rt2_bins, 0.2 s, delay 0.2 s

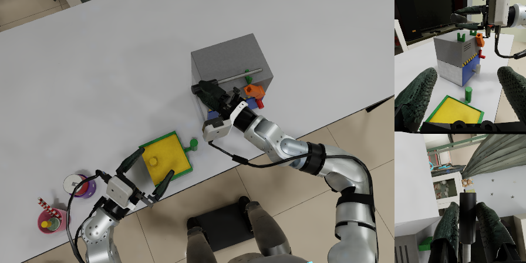R 437 -21 278, 85 52 -3, 14 -18 97, 20. L 320 131 236, 56 -82 -7, -83 -56 -1, 74. Camera 175 81 869, 28 -10 -96, -33 -94 0

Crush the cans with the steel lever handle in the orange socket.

0 128 128 123 122 128 127 255 128 128 128 128 128 128 0
